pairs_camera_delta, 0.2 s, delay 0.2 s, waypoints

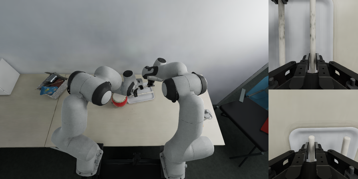R 139 -43 1328, -21 54 81, 21 84 -51, 13. L 15 42 1266, 18 47 86, 21 84 -50, 13. Camera 1170, 2 -51 -86

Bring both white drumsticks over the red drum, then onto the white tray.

R: position x=-2 y=+0 z=+6 rotation rx=+0.3 ry=-0.4 rz=+0.4 grip=-13 | L: position x=+2 y=+2 z=+8 rotation rx=+0.0 ry=+0.1 rz=-0.1 grip=-13
